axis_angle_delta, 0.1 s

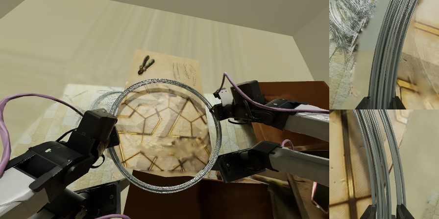R 241 -255 60, 49 6 -87, 11 -99 -1, 16. L 212 229 65, 52 4 -85, 10 -99 2, 16. Camera 60 79 504, 44 -19 -88, -21 -97 11

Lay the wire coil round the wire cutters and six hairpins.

right position: 1.8 0.0 2.4; rotation: 0.13 -0.96 -0.25 5.3; gripper: 0.0
left position: 1.2 -0.4 1.9; rotation: -0.06 -0.99 -0.14 3.5; gripper: 0.0
